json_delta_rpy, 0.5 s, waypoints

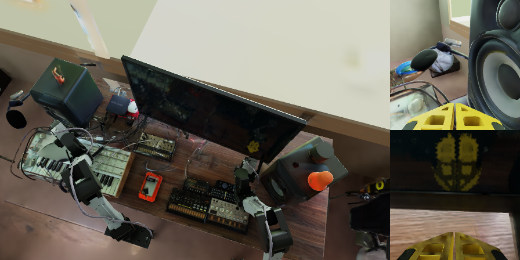R 468 -137 44, 90 -8 -43, -8 -100 3, 0. L 333 786 141, 40 91 -11, 91 -40 -4, 0. Camera 45 42 1258, 39 9 -92, 28 -96 2

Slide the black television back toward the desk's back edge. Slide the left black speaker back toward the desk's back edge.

{"right": {"position": {"x": 25.8, "y": -2.4, "z": 8.1}, "rotation": {"roll": 0.8, "pitch": -1.3, "yaw": -1.2}}, "left": {"position": {"x": 40.8, "y": -18.9, "z": 6.4}, "rotation": {"roll": 0.2, "pitch": -2.8, "yaw": -16.5}}}
